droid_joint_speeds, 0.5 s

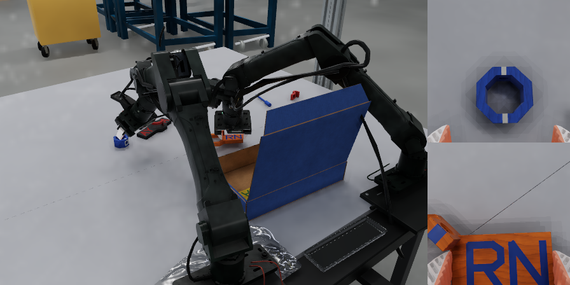R joints 40 139 111 -55 26 72, 430 -41 28, 35 -28 -89, -57 -82 3, 62. L joints -8 139 111 -30 -21 -31, 588 234 58, 56 27 -79, 43 -90 0, 63. Camera -404 589 625, 71 -48 -51, -56 -83 0

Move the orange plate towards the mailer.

[0.06, 0.01, 0.00, -0.02, 0.03, 0.12, 0.44, 0.00, 0.00, 0.00, 0.00, 0.00, 0.00, 0.29]
